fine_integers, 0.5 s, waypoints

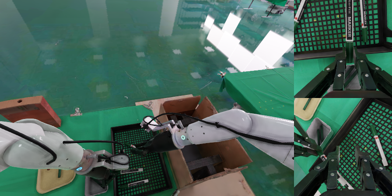R 432 -90 172, 22 61 -76, 61 -70 -38, 29. L 365 8 113, 1 -28 -96, -100 7 -3, 14. Camera 221 -57 778, 63 -18 -75, -19 -98 7
43209,-8981,17195,-24114,-7459,-5573,2907,36510,844,11270,19987,-21531,3265,1390

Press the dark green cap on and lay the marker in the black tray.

45749,-10023,15270,-25104,-10353,-5059,2976,35390,-1643,4399,21230,-21017,4167,0
